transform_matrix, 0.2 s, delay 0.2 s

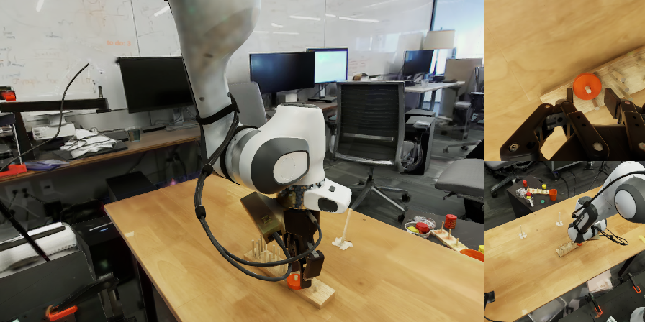R 550 16 32, 2 0 -100, 33 94 0, 47. Camera 191 -331 442, 53 79 -31, 82 -57 -5
matrix: -0.943 0.332 0.017 0.550 0.332 0.943 -0.003 0.016 -0.017 0.003 -1.000 0.032; gripper: 0.047

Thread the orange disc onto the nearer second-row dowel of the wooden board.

matrix: -0.943 0.334 0.009 0.546 0.334 0.943 -0.004 0.016 -0.010 -0.001 -1.000 0.108; gripper: 0.054
